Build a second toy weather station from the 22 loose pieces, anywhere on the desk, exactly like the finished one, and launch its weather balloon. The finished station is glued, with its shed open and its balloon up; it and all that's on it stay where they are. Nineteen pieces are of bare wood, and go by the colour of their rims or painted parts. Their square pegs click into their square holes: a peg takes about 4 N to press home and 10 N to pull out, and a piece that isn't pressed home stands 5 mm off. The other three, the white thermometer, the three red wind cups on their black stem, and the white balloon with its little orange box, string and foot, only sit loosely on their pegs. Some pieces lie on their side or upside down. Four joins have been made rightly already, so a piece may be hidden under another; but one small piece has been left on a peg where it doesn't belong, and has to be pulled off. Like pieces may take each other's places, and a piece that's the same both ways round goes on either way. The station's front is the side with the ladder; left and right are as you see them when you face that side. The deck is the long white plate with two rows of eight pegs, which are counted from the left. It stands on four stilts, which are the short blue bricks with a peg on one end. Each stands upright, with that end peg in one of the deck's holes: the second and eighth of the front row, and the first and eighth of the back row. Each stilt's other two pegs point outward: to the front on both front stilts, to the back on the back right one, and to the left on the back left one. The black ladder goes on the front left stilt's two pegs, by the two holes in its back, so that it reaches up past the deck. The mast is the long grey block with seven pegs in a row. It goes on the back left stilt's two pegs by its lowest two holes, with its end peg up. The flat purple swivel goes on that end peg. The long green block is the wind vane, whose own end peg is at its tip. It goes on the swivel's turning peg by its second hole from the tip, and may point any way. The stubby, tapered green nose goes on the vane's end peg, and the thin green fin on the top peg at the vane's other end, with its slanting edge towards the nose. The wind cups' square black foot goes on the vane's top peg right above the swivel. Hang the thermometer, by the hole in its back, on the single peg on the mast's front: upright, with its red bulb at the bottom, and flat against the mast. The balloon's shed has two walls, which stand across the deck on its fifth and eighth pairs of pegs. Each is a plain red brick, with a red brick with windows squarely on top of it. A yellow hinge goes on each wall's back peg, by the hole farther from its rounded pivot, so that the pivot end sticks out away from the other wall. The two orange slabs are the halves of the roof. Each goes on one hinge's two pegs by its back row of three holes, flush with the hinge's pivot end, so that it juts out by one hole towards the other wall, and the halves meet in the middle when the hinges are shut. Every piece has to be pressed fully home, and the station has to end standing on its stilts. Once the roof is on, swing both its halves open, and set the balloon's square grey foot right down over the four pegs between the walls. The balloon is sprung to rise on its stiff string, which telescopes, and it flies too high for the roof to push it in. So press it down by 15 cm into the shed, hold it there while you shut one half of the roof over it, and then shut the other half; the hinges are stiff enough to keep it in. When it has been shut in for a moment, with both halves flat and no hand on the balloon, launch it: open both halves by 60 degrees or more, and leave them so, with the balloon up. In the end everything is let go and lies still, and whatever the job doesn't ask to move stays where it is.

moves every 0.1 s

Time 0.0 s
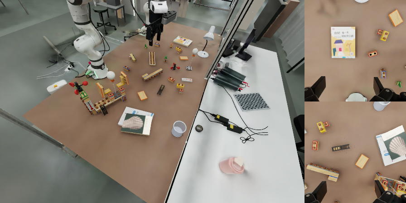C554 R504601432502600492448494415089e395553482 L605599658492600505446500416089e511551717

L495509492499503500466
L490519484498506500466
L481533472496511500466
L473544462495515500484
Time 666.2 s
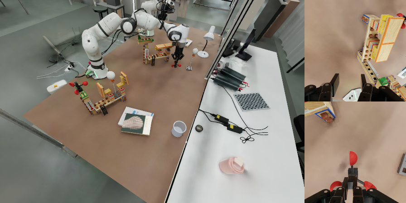C554 R570695525501600500599499511014e452608512 L522639606472583451544466417045e486552739

R496496499
R496496500
R496496500
R496496500
R496496500
R496496500
R497495500
R498496500
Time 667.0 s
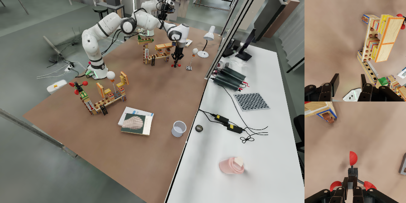C554 R569694525500600500599500511014e452607512 L522639606472583451544466417045e486552739

R499497500
hold
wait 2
R493488501
R486476503500498500490
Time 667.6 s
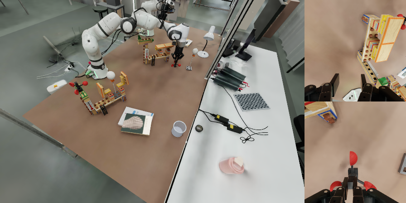C554 R569693525500600500599500511014e451605512 L522639606472583451544466417045e486552739

R474458506500497500490
R463445509501495501490
R452434512501494502490
R445428513501493502490
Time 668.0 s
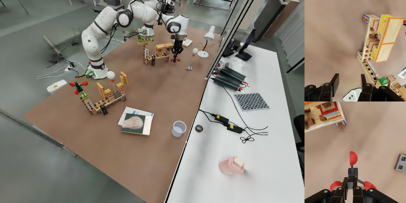C554 R563676527501600499599499513014e444593513 L522639606472583451544466417045e486552739

R442428512501492502490
R441429511501491502490
R442432510501491502490
R444434509501491502490
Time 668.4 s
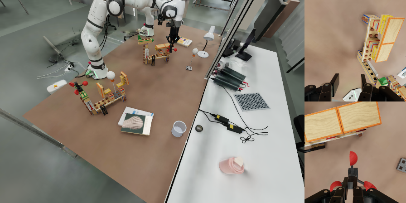C554 R548652531500600499598501520014e431575511 L522639606472583451544466417045e486552739

R444437510501491501490
R443439511501491501490
R437446513501491501490
R431453515501491501490
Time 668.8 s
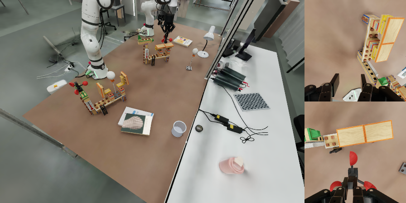C554 R532631535499600498596502527014e417563507 L522639606472583451544466417045e486552739

R423467517501491501490
R416479519501492501490
R413492519501493501490
R412501518502494500490
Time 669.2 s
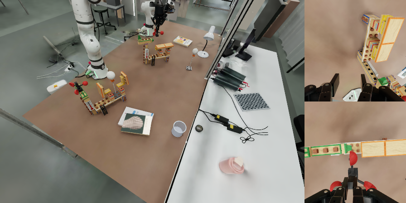C554 R510622541497600497594504535014e401555501 L522639606472583451544466417045e486552739

R421508515502494500490
R431511512502495499490
R452519508502497499490
R470527504502498498490
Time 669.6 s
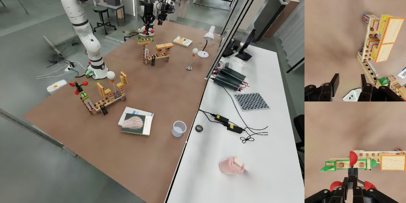C554 R490624545496600497592505540014e387551494 L522639606472583451544466417045e486552739

R487524502
R496518500
R500510501
R502504502
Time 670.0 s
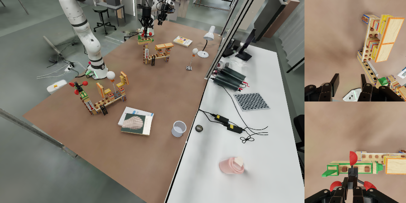C554 R487629545496600497591505541014e384550492 L522639606472583451544466417045e486552739

R502501502502501498490
R502501502502501498490
R502501502
R502501502
R502501502
R501501501
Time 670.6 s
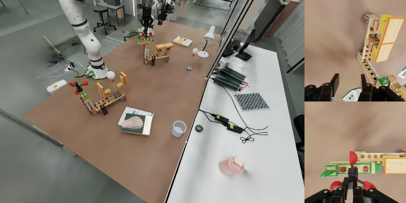C554 R488628545497600498592504540014e384550492 L522639606472583451544466417045e486552739

hold
hold
hold
hold
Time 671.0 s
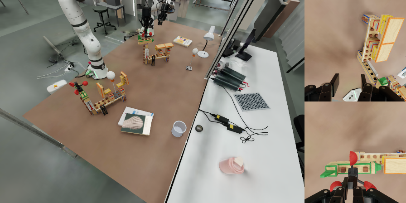C554 R487629545498600498592503540014e383550492 L522639606472583451544466417045e486552739

hold
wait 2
R501505501
R501509500
R501510500
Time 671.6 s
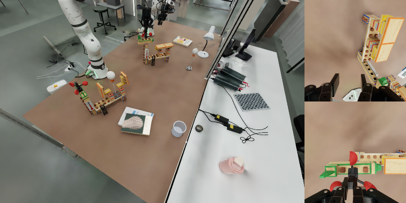C554 R487630545498600499592502540014e383550491 L522639606472583451544466417045e486552739

R501509500
R501506501
R501504501
R501503501
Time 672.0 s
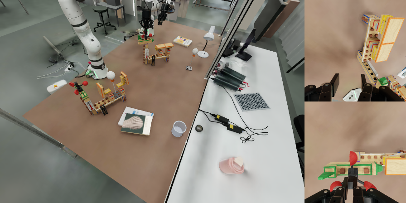C554 R487632545498600499592502540014e383550491 L522639606472583451544466417045e486552739

R502503501
R502503501
R502503501
R502502501
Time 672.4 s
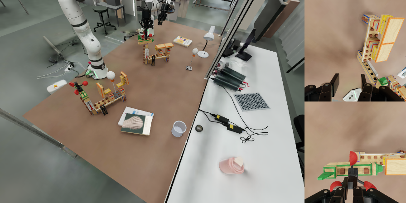C554 R487632545498600499592502540014e383550491 L522639606472583451544466417045e486552739

R502502500
R501502500
R501502500
R501502500
R500502500
R500502501
R500502501
R500502501
R500502501
R501502502
R501502502
R501503502
R502503502
R502503501
R502502501
R502502500
R502503500
R502503500
R501503499
R501503500
R500504500
R500504500
R500505500
R500505501
R500506501
R501507501
R501507501
R501508501
R501508500
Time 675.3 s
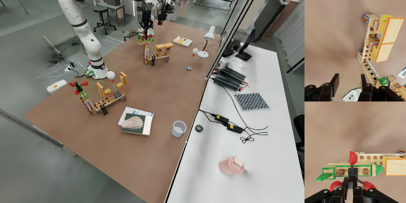C554 R487633545499600499592502540014e383550491 L522639606472583451544466417045e486552739

R501507500
R501505500
R501504500
R501503500
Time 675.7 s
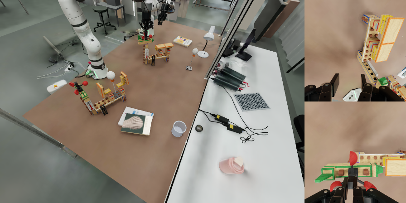C554 R487634545499600499592502540014e383550491 L522639606472583451544466417045e486552739

R501503500
R501503500
R501503500
R501502500
R501502500
R501502500
R501502500
R501502500
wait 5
R500501500
R500500500
